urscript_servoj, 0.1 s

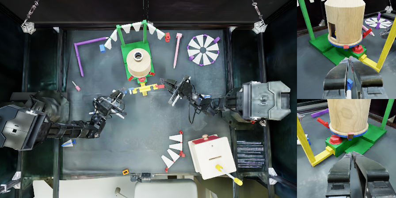R joints -5 24 59 31 -74 -5, 136 -77 68, 55 81 -18, 83 -56 1, 0. L joints -19 23 50 -79 -78 17, 92 102 89, 81 -56 -15, -56 -83 4, 0. Camera -20 6 857, 9 -2 -100, -1 -100 2
servoj([-0.0851, 0.4123, 1.0253, 0.5428, -1.2904, -0.0821]) # right
rq_move(255) # right
servoj([-0.3393, 0.3940, 0.8644, -1.3815, -1.3633, 0.2906]) # left
rq_move(255) # left

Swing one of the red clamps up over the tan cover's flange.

servoj([-0.3260, 0.4349, 0.8691, -1.3691, -1.3626, 0.2825]) # left
